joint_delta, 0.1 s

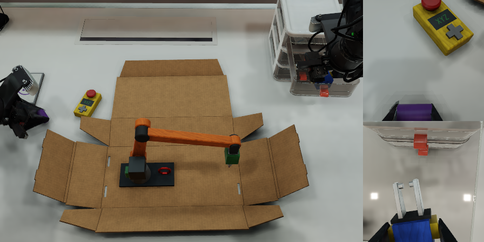R joints 0 130 130 -68 -3 -8, 525 -303 128, 35 3 -94, 10 -99 0, 44. L joints 15 130 97 -36 43 60, 506 320 21, 41 -59 -70, -80 -60 4, 29. Camera 11 -7 698, 58 0 -82, 0 -100 0

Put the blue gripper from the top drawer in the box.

R501508507497501501475 L517501479490546591486
